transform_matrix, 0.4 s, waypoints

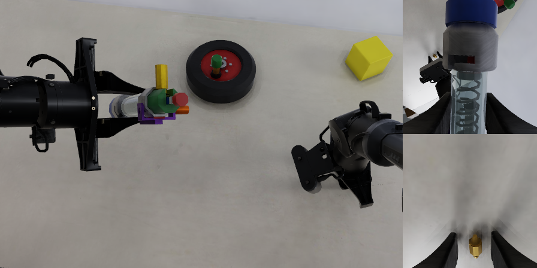R 348 -292 15, 8 -23 -97, 95 31 0, 32. L 296 68 261, 44 -72 -54, 85 15 50, 30. Camera 10 -61 722, 48 7 -87, 14 -99 0
right matrix: -0.298 0.951 0.081 0.348 0.922 0.309 -0.233 -0.292 -0.247 0.005 -0.969 0.015; gripper: 0.032
left matrix: 0.281 0.852 0.441 0.296 0.683 0.146 -0.716 0.068 -0.674 0.502 -0.541 0.261; gripper: 0.030

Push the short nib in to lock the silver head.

right matrix: -0.305 0.948 0.090 0.348 0.919 0.318 -0.233 -0.292 -0.250 0.012 -0.968 0.015; gripper: 0.028
left matrix: 0.278 0.853 0.442 0.295 0.681 0.149 -0.717 0.067 -0.677 0.500 -0.540 0.260; gripper: 0.000
